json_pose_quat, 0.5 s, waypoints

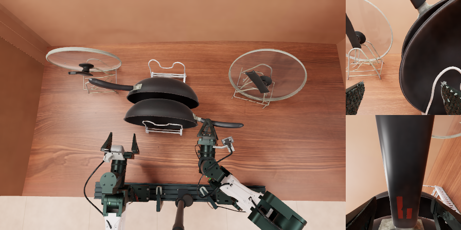R 296 -101 219, 100 -6 2, 1 -26 -96, 64. L 242 242 205, 100 -4 -5, -4 -100 -2, 91. Camera 151 0 1019, 22 5 -98, 2 -100 -5
{"right": {"position": [0.296, -0.101, 0.219], "rotation": [0.416, -0.541, 0.442, -0.582], "gripper": 0.064}, "left": {"position": [0.242, 0.242, 0.205], "rotation": [0.006, 0.725, -0.022, 0.688], "gripper": 0.091}}

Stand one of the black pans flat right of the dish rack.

{"right": {"position": [0.313, -0.098, 0.218], "rotation": [0.413, -0.546, 0.432, -0.587], "gripper": 0.061}}
